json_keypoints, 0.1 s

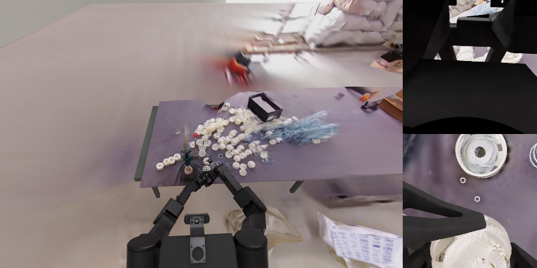R 553 -126 90, 32 19 -93, 52 -85 0, 65. L 553 -123 89, 53 -84 -4, -80 -49 -34, 62. Camera -122 -9 1235, 69 -3 -72, -4 -100 0
{"right": {"points": [514.6, -149.2, 201.3, 531.0, -90.1, 89.9, 574.9, -162.4, 90.1]}, "left": {"points": [488.5, -22.1, 94.0, 519.9, -143.5, 75.2, 585.6, -103.2, 103.0]}}

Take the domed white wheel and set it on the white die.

{"right": {"points": [514.6, -149.2, 201.4, 527.7, -84.3, 89.9, 578.4, -167.8, 90.1]}, "left": {"points": [488.5, -22.1, 94.1, 524.5, -140.6, 77.2, 581.0, -106.0, 101.0]}}
